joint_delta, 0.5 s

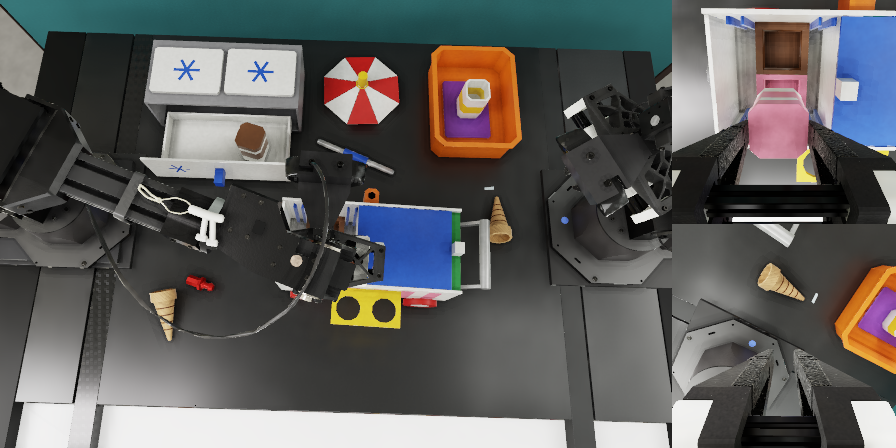R joints 1 -42 35 -1 89 -29, 0 -296 232, 0 17 -98, 86 50 9, 17. L joints -19 21 -15 14 90 -107, -97 31 170, 26 2 -96, -4 -100 -3, 43. Camera -219 13 791, 26 0 -97, 3 -100 1

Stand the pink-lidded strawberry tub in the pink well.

R500500500500500500501 L497498543504449489457
